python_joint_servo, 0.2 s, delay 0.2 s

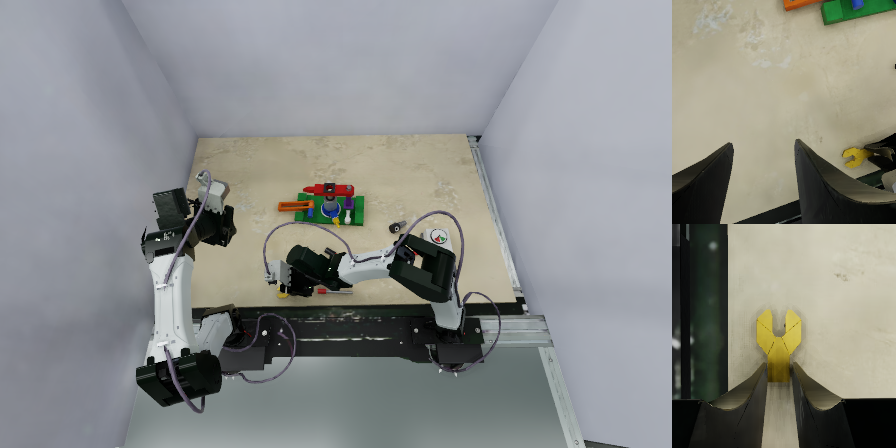R joints 71 114 63 5 -15 -16, 125 147 20, -3 72 -70, 100 3 -1, 17. L joints 14 53 57 -53 24 24, 239 305 217, 68 -25 -69, -34 -94 0, 47. Camera -163 8 966, 48 0 -88, -1 -100 -1
right.servo_j([1.234, 1.989, 1.092, 0.082, -0.265, -0.274])
right.gripper.move(0.017)
left.servo_j([0.237, 0.921, 0.992, -0.921, 0.416, 0.427])
left.gripper.move(0.047)

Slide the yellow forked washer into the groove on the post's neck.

right.servo_j([1.124, 1.801, 1.055, -0.052, -0.332, -0.329])
right.gripper.move(0.003)
